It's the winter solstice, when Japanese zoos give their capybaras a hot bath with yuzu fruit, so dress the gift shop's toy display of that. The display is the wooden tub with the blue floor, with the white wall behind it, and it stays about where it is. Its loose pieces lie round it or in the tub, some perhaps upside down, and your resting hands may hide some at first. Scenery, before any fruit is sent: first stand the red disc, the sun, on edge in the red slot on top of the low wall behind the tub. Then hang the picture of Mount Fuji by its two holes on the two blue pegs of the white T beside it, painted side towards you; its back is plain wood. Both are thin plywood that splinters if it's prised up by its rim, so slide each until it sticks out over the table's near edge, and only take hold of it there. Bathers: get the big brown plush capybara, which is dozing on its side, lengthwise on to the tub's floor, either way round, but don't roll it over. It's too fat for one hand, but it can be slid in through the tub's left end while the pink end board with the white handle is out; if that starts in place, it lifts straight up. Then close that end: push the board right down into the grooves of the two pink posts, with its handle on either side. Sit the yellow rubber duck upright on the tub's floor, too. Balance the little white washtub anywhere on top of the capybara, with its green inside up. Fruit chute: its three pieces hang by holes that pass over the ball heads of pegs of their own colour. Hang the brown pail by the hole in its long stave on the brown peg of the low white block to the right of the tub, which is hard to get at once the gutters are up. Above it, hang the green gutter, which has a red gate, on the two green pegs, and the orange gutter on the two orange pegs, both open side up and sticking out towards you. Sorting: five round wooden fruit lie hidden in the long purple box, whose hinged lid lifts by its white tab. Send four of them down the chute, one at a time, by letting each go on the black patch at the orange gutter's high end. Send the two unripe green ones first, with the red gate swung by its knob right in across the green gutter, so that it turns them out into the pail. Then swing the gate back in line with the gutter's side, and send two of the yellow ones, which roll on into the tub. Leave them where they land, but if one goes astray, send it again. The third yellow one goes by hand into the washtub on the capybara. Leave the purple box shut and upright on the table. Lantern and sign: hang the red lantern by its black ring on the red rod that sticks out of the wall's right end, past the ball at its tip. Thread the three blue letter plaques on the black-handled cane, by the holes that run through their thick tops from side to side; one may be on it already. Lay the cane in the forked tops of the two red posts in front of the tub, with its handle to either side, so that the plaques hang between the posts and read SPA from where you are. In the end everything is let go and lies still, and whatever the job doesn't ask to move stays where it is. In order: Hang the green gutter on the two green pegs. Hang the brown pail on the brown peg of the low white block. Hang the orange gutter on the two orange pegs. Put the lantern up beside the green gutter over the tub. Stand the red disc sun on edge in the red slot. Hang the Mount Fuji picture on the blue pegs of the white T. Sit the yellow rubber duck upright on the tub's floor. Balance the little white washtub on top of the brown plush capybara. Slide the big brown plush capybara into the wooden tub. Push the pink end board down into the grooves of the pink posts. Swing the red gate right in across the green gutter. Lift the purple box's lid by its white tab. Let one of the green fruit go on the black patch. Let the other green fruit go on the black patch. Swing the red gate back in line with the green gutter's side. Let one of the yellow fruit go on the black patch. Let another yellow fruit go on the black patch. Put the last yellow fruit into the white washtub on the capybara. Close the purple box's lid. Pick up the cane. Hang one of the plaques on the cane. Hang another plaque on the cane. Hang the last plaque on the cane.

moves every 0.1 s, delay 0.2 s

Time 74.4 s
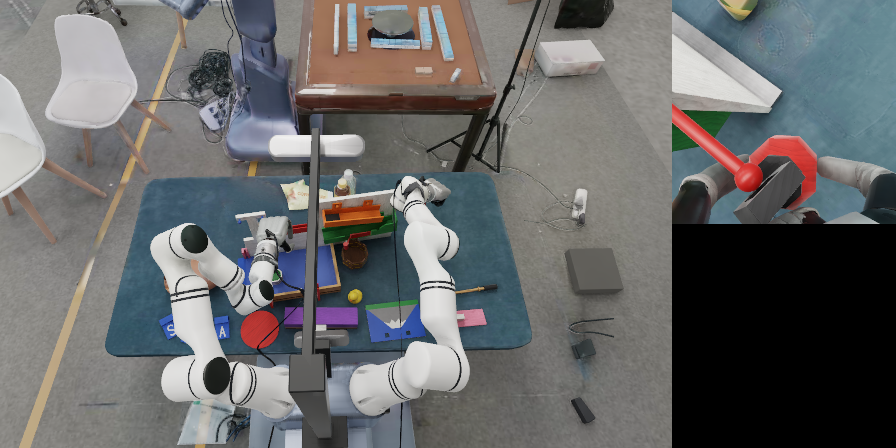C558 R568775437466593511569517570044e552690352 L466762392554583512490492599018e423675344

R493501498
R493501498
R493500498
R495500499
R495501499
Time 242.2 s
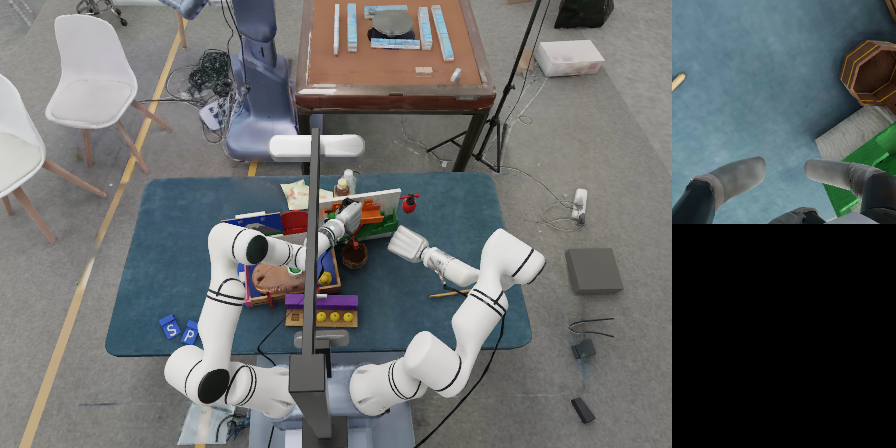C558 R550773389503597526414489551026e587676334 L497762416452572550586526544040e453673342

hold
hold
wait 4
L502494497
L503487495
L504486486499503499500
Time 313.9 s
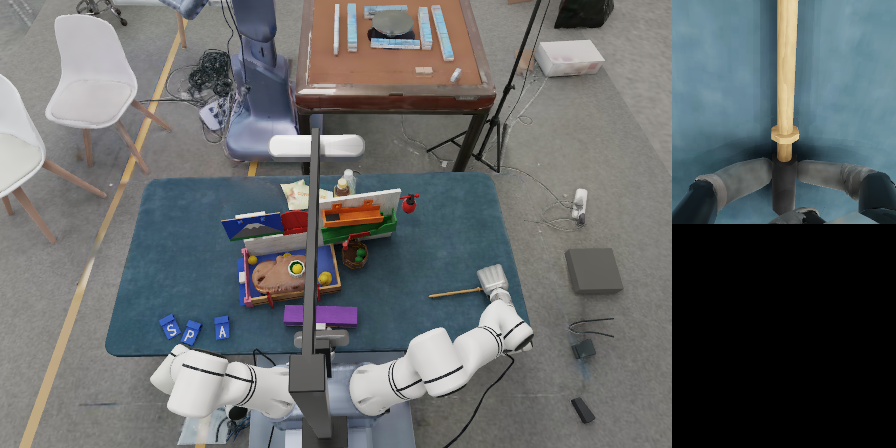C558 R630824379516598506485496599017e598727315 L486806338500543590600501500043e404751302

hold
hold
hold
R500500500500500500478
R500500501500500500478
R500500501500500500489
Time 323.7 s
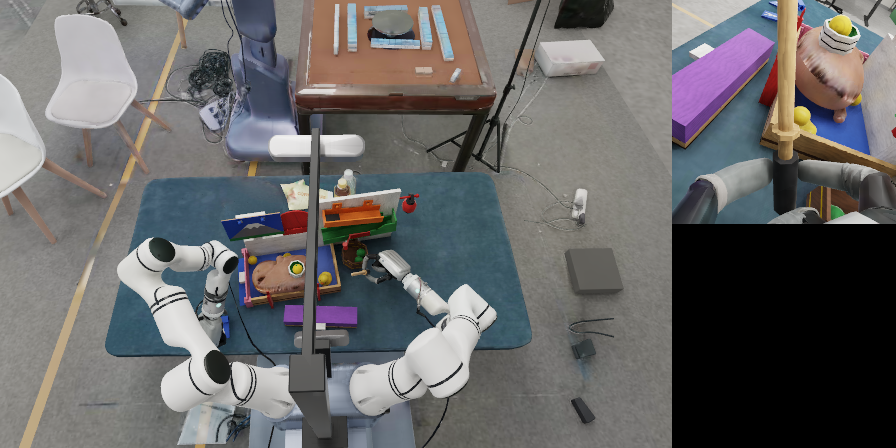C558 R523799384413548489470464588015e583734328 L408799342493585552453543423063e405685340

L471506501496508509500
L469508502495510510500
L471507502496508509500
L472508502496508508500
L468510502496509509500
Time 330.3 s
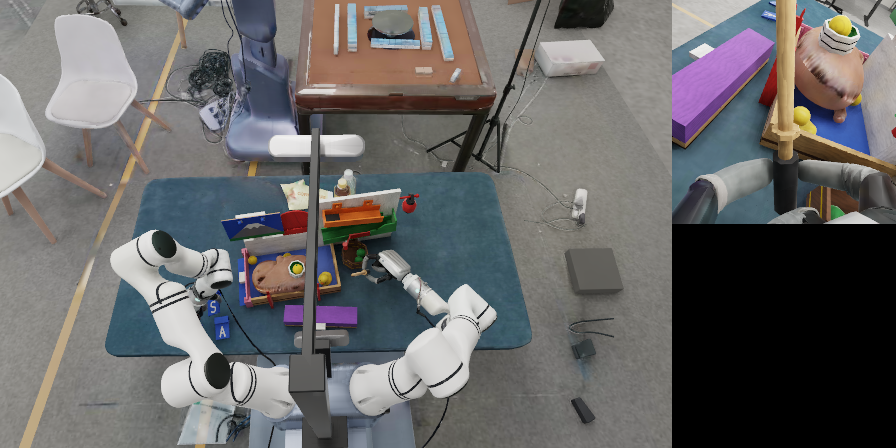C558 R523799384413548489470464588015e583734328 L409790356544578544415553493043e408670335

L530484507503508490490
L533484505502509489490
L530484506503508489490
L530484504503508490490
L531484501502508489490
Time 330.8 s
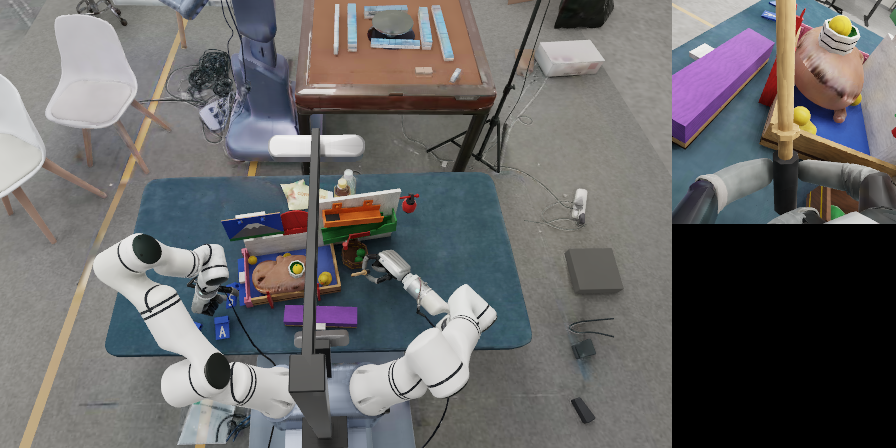C558 R523799384413548489470464588015e583734328 L424782359564566539426567507043e405663329

L530485501502508490490
L529485500502507490490
L532484498502508489490
L529485499502507490490
L529484497503508490490
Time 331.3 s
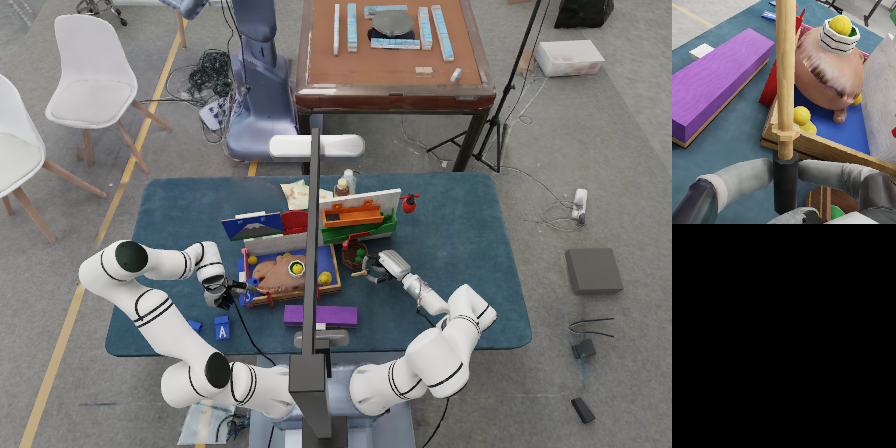C558 R523799384413548489470464588015e583734328 L438775359579553531440578518043e403659324

L531484495503508489490
L530485494502507490490
L530485494502508490490
L531484494502509489490
L529484495502507490490
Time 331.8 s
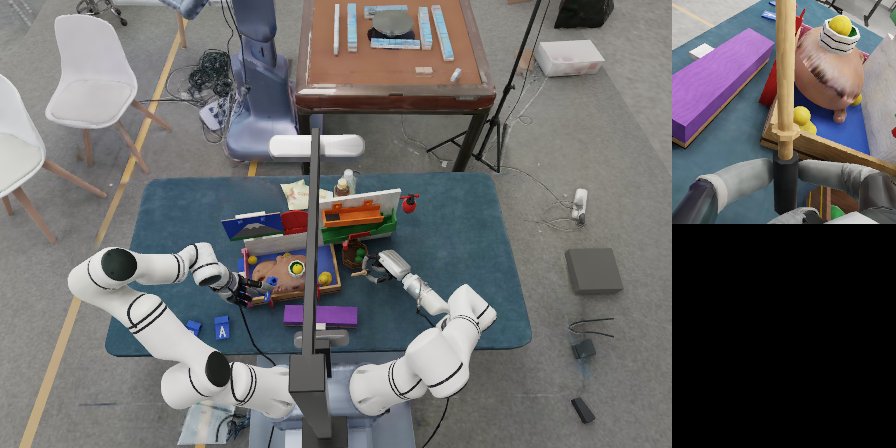C558 R523799384413548489470464588015e583734328 L453768356590538520458586529043e401657320

L530484495502507490490
L532484493502509489490
L530485494502507489490
L530485493501507490490
L532484492502509489490
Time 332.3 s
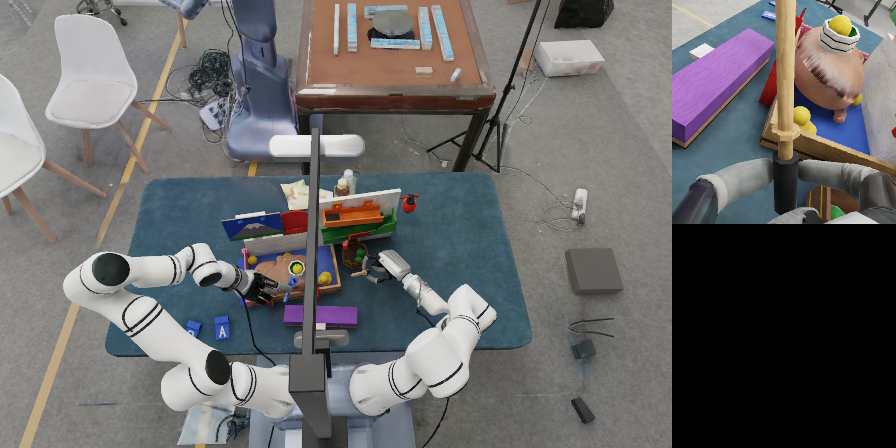C558 R523799384413548489470464588015e583734328 L468760353598520508479590537043e398658319

L530484494502508489490
L529485495502507490490
L532484494501508489490
L531484494502508490490
L530485495501507490490
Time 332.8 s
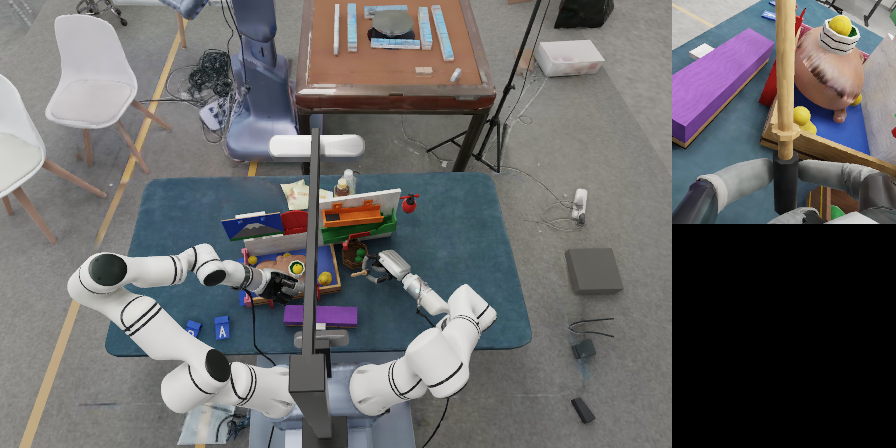C558 R523799384413548489470464588015e583734328 L483752349600502492501591542043e396663321

L529486495502508490490
L526488496501507491490
L516493498501504495490
L513498500500502496490
L515501501501503496490
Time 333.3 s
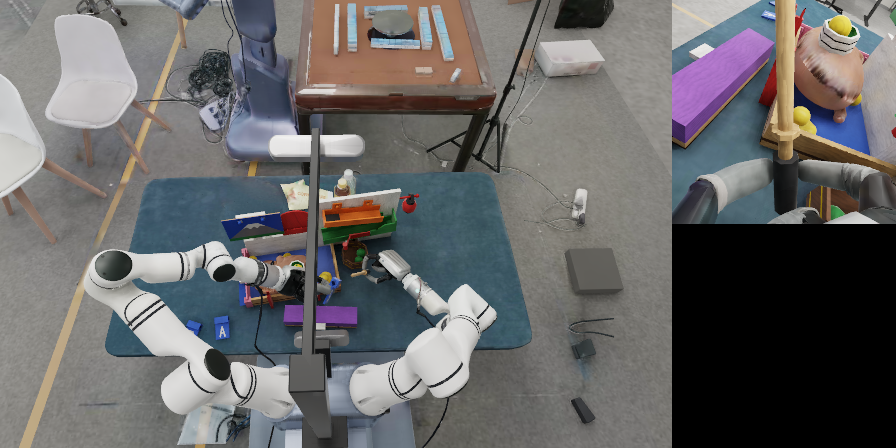C558 R523799384413548489470464588015e583734328 L496747347597488480520588543043e395671327

L515502501501504496490
L510501501501503497490
L506503502
L504505503
L504506503
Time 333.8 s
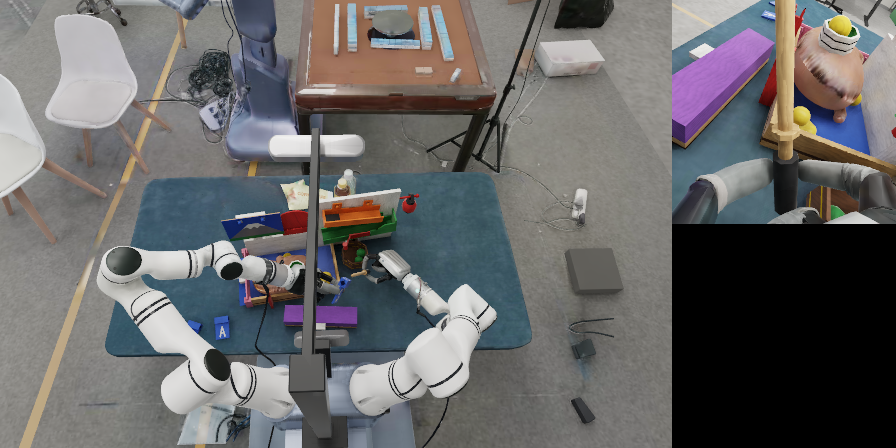C558 R523799384413548489470464588015e583734328 L501748348596484476525587543043e396676331

L504506503
L503506503
L503505503
L502502502e499506502
Le498505500
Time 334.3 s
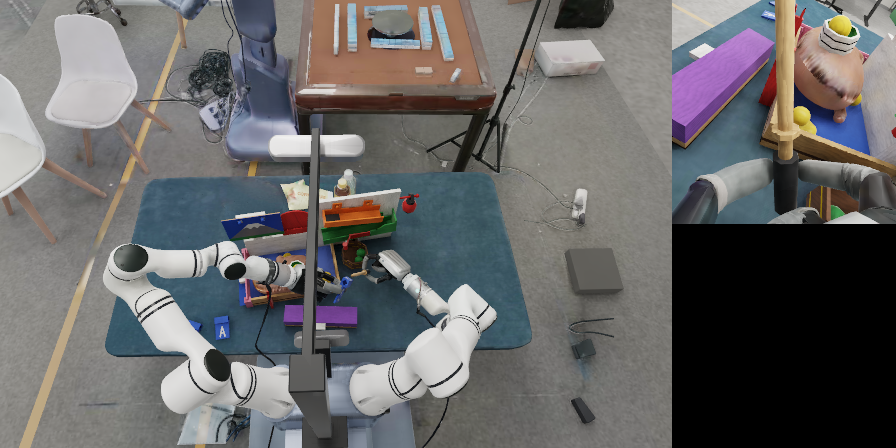C558 R523799384413548489470464588015e583734328 L502751349596484476525587543043e397678333

hold
hold
hold
L501500501
L501500502
L502500504500500499490
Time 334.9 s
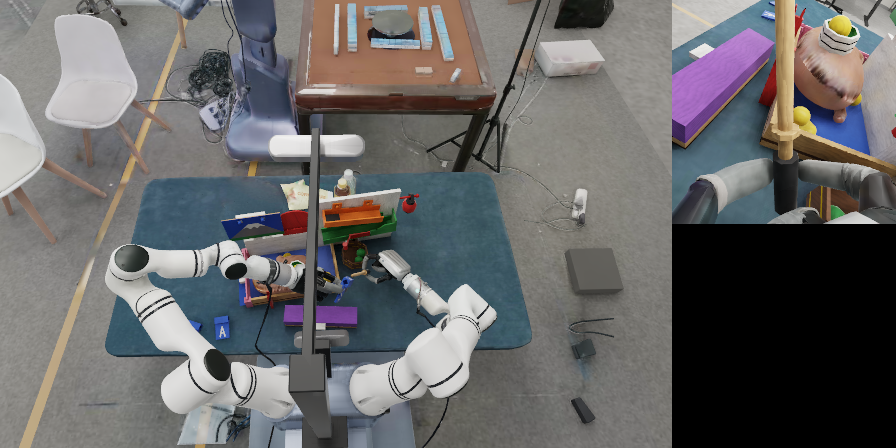C558 R523799384413548489470464588015e583734328 L502751350596484476526586543043e397679333

L503501506500499498490
L503501506
L503501506
L503502506500499499490
L503502504
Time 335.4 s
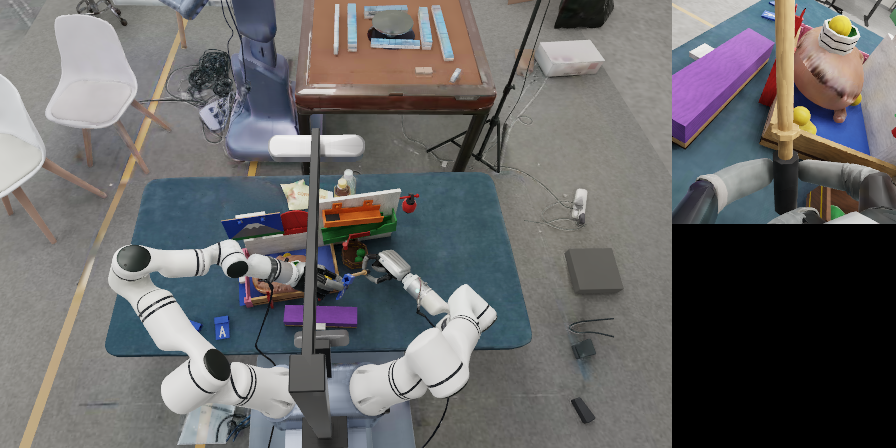C558 R523799384413548489470464588015e583734328 L503751352596482477527586544043e397682334

L502504503
L502505503
L502505503
L503505503
L503506503
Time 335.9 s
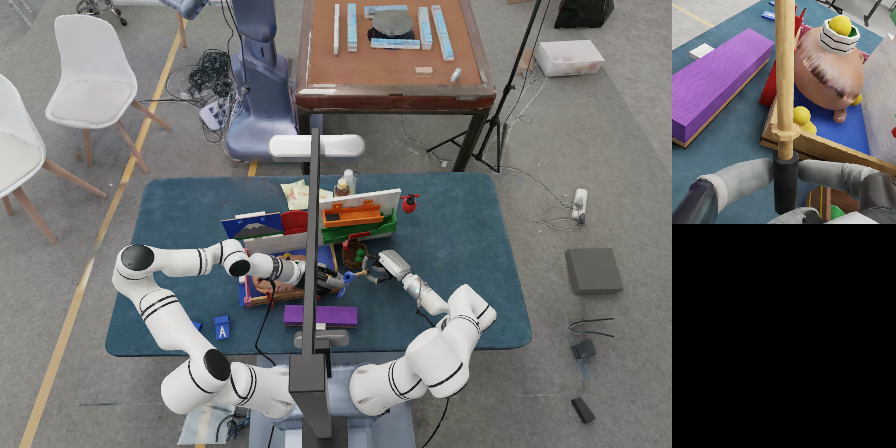C558 R523799384413548489470464588015e583734328 L504753354596481478527586544043e398684335

L502506502
L502506502
L502506503
L503505503
L503506503
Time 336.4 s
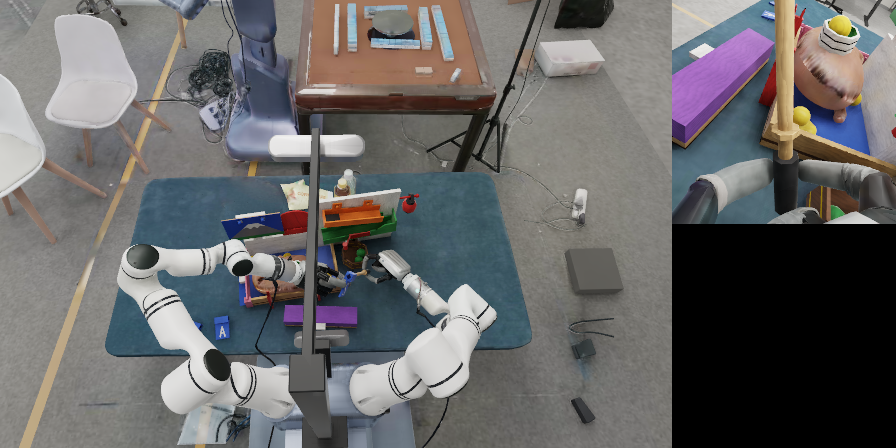C558 R523799384413548489470464588015e583734328 L505756356596481478527586544043e399686337

L502506502
L502506502
L502506503
L503506503
L502505502
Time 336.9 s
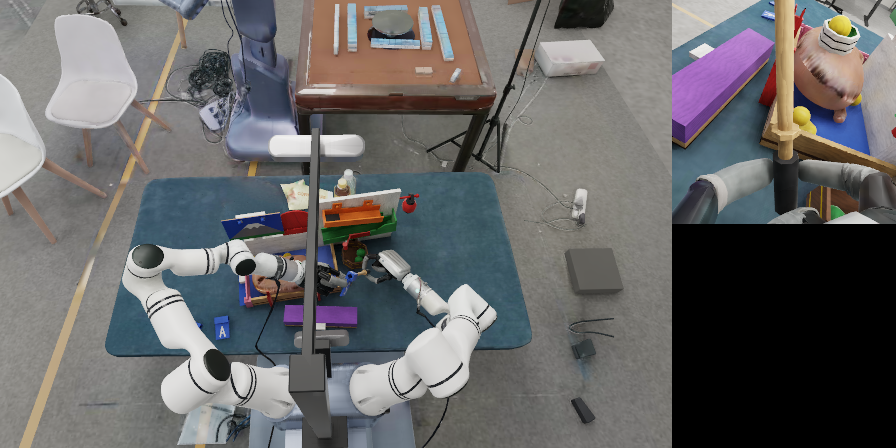C558 R523799384413548489470464588015e583734328 L506759357596481478527586544043e400689338

L502506502
L503506503
L502506503
L502506502
L502507502
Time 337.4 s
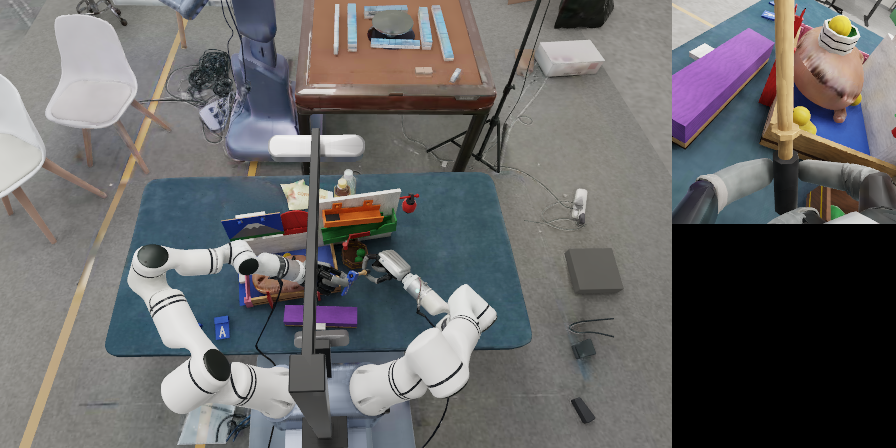C558 R523799384413548489470464588015e583734328 L507762359596481478527586544043e402692339

L502506502
L502506503
L502507503
L502504501
L500501500
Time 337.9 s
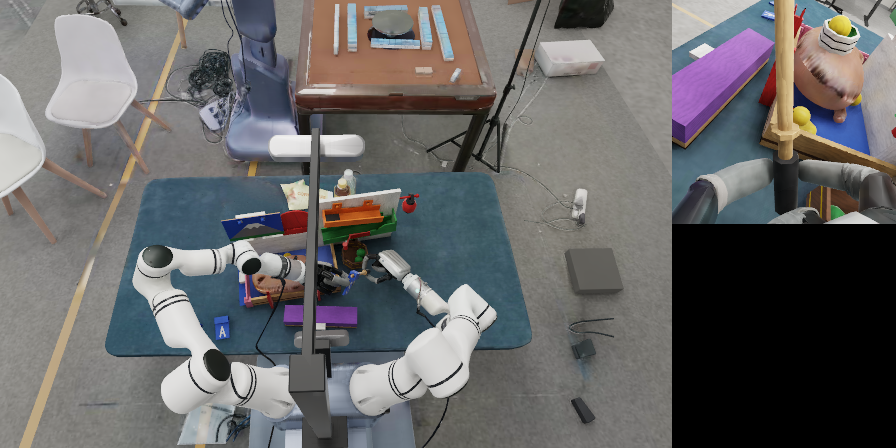C558 R523799384413548489470464588015e583734328 L508764360596481478527586544043e402694340

hold
hold
R499499499
R498497498
R497491496
R496487494
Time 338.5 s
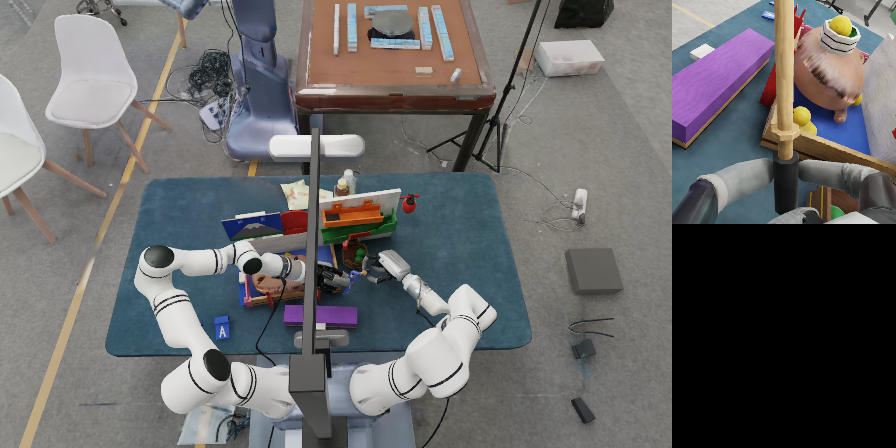C558 R523798383413548489469464588015e584733328 L508765360596481478527586544043e403695340

R495485493
R495484493
R494483493
R495483493
R495485493
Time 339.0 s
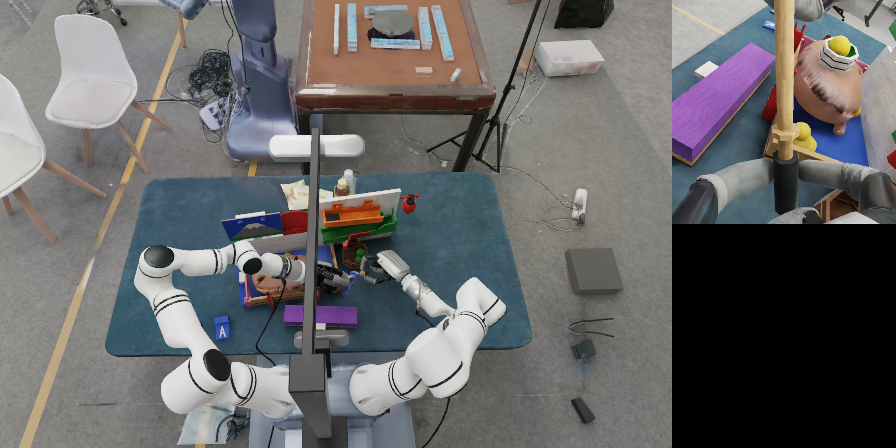C558 R520791379413548489469464588015e588726330 L508765360596481478527586544043e403695340

R496487495
R497492497
R499496500
hold
hold
